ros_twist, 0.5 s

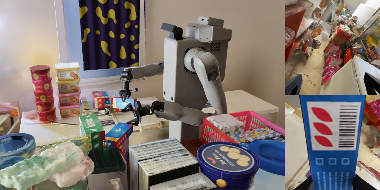R 349 -336 21, 16 32 -93, 72 62 33, 38. L 490 132 106, 98 -4 -18, 6 -84 54, 89. Camera 926 1636 820, -32 -88 -34, -94 34 0

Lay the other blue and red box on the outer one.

right_twist: {linear: {x: 0.063, y: 0.090, z: 0.013}, angular: {x: 0.07, y: -0.08, z: 0.17}}
right_gripper: {position: 0.000}
left_twist: {linear: {x: -0.015, y: -0.048, z: -0.034}, angular: {x: -0.18, y: 0.00, z: -0.11}}
left_gripper: {position: 0.090}
